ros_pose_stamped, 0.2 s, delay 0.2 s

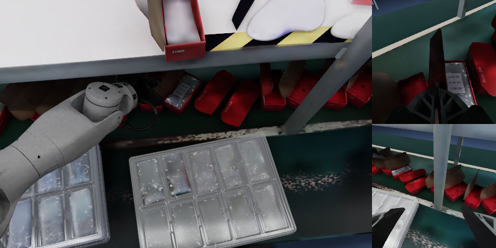R 251 -402 353, 74 33 -59, 38 -92 -3, 82. L 580 74 137, 63 -48 -61, -61 -79 -1, 0. Camera 109 30 877, 40 -3 -92, -9 -100 0
right_pose: {position: {x: 0.2511, y: -0.4018, z: 0.3529}, orientation: {x: -0.875, y: -0.167, z: -0.442, w: 0.102}}
right_gripper: {position: 0.0822}
left_pose: {position: {x: 0.5796, y: 0.0739, z: 0.1372}, orientation: {x: 0.849, y: -0.291, z: 0.418, w: 0.138}}
left_gripper: {position: 0.0000}

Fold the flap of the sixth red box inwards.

left_pose: {position: {x: 0.5670, y: 0.0568, z: 0.1265}, orientation: {x: 0.849, y: -0.292, z: 0.417, w: 0.140}}
